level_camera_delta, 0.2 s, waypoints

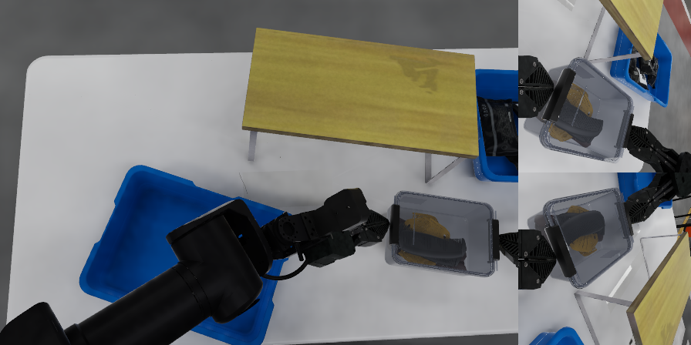R 453 764 144, -67 59 45, 55 0 84, 0. L 237 766 174, 76 59 26, 32 1 -95, 0. Camera 869, 4 94 33, 100 -4 0

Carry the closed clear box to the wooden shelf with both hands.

R490495497501498502500 L511492495500502498500
